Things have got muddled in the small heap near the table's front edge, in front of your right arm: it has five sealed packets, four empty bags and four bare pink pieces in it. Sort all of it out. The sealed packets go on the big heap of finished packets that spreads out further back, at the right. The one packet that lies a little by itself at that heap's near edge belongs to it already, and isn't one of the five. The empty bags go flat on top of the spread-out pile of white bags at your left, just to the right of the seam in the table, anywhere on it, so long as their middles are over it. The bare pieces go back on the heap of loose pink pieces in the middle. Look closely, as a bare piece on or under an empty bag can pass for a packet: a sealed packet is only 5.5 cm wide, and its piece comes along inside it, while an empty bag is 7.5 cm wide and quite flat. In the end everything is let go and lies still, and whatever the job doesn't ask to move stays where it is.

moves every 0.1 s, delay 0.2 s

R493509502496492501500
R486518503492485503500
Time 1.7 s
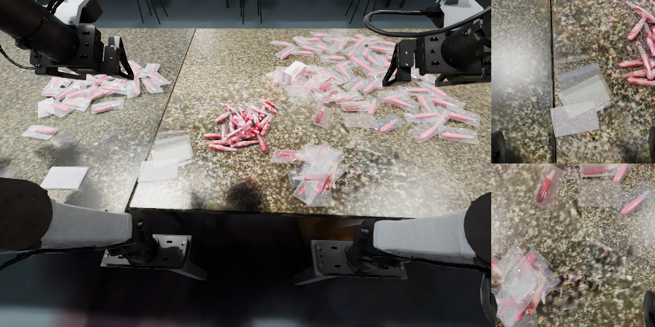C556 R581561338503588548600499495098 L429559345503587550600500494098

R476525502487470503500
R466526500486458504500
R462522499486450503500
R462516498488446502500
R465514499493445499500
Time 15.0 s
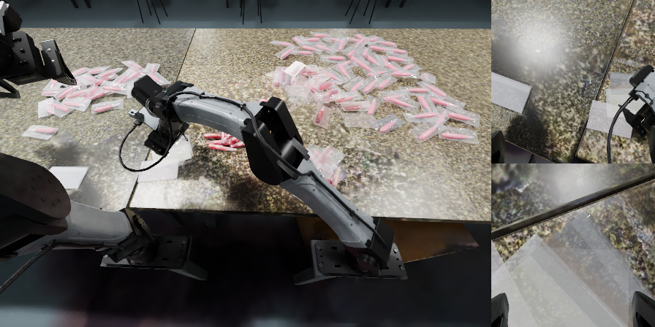C556 R433626354456587523541497591088 L402559336483587547594500535098

R495519489495496499500
R494519489496496499500
R496517490496496499500
R497510493497497500500
R498503497
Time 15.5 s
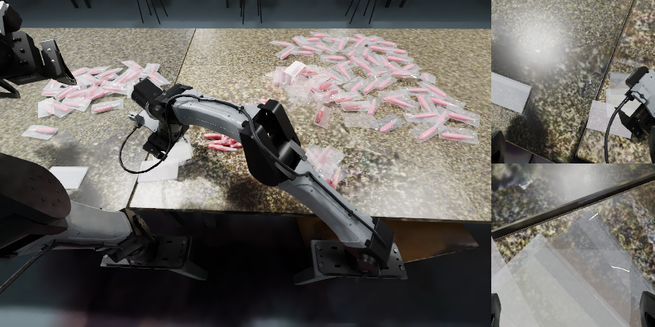C556 R433629353456588520539498592093 L402559336483587547594500535098

hold
hold
hold
hold
hold
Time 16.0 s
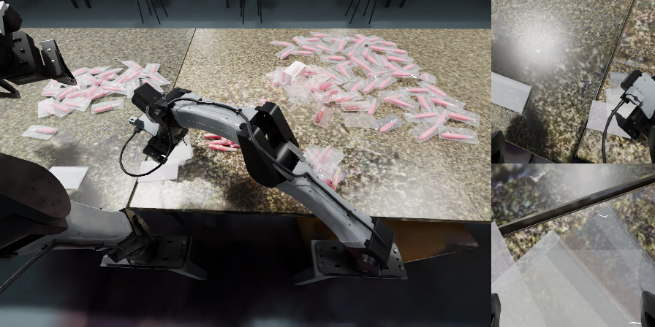C556 R432631351456588517537501593093 L402559336483587547594500535098

R509476500
R518452499501502501500
R541443492499502498500
R561436487498503496500
R573441492500506498500
R576454497503507500500
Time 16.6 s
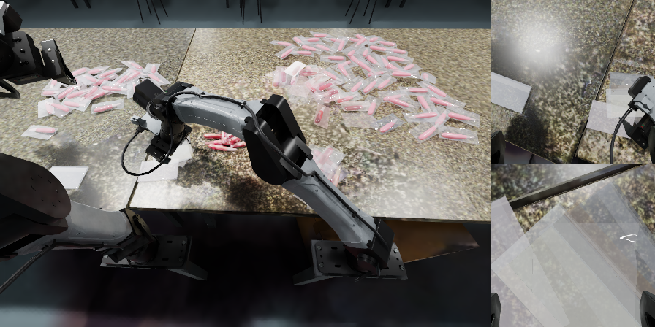C556 R439625347461591514537502593093 L402559336483587547594500535098

R579469498503509499500
R581479496503510497500
R583481496503511495500
R584481497503512494500
R585480497503513494500
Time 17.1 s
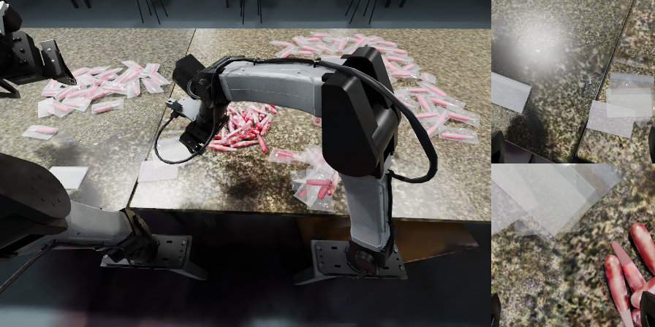C556 R473612344466592517547501588093 L402559336483587547594500535098

R588484495503513493500
R590486494502513492500
R590488493501514491500
R590489492501513491500
R590491491501513491500
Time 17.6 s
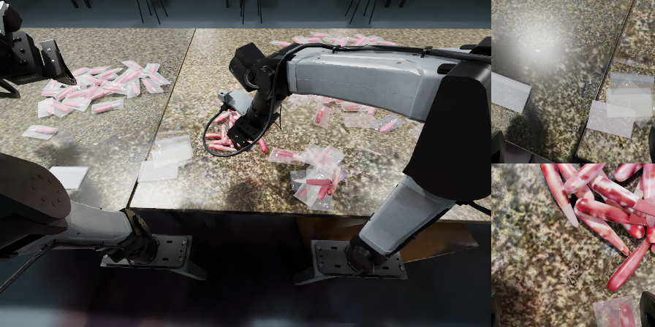C556 R507606343477595522563498578093 L402559336483587547594500535098

R586492488500510491500
R582494486499507491500
R567497485499502492500
R555498484499498493500
R537500485499495494500
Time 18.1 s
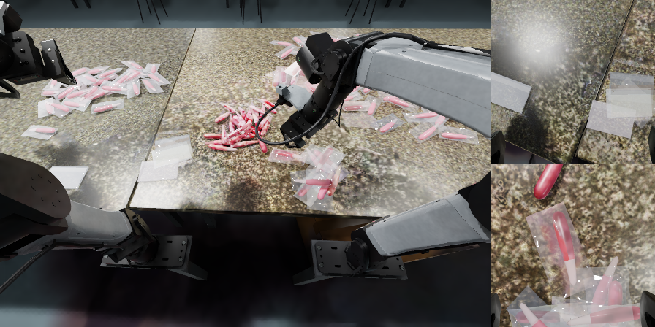C556 R537603340488597522574494567093 L402559336483587547594500535098

R525501486499494495500
R513502489499495497500
R509502490499497498500
R507501490
R506501490
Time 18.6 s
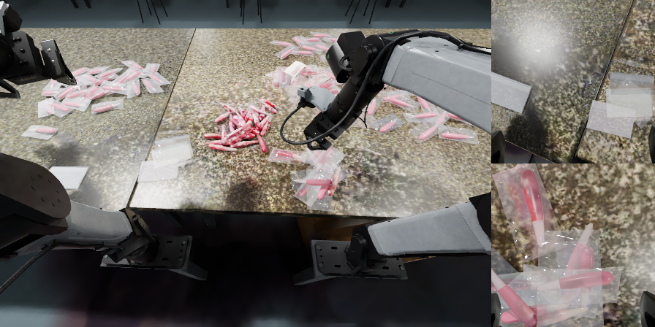C556 R548602338492598520571491570093 L402559336483587547594500535098

R505501490
R505501491
R504501493
R503501496
R502501498
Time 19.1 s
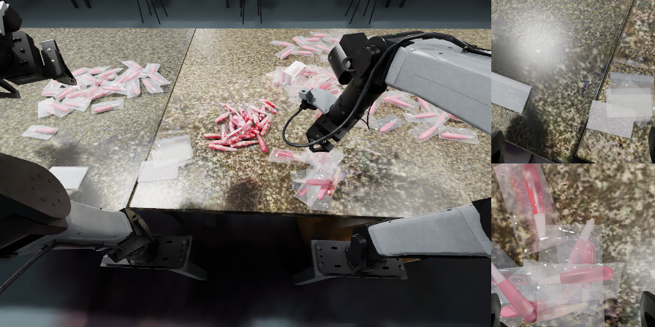C556 R549602337492598520570491571093 L402559336483587547594500535098

hold
hold
hold
R489517502495495499486
R476533506490490499486
R462548505486480502483
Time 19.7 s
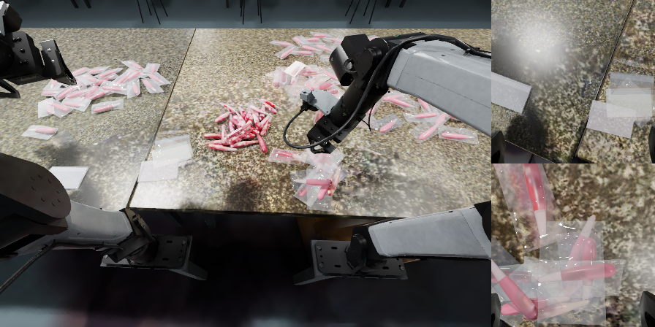C556 R550603336493598519570491571088 L402559336483587547594500535098

R454553502484472505490
R458546501489476507495
R464540504494482507500
R475530504498490506500
R483524502499495504500
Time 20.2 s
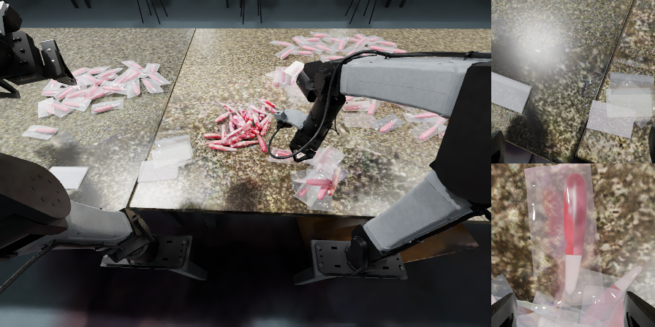C556 R536621339487599503550504586071 L402559336483587547594500535098

R489518500499497503500
R492516499498498502500
R493515498497498502500
R493515497497498502500
R493512499498498502500
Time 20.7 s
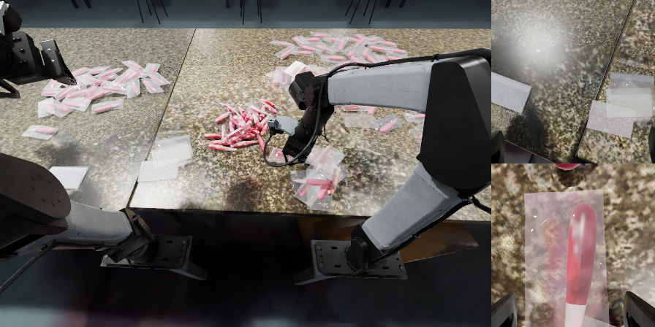C556 R534627341485599504547504588071 L402559336483587547594500535098

R493511500
R493509500
R494508499
R494507498
R494507498
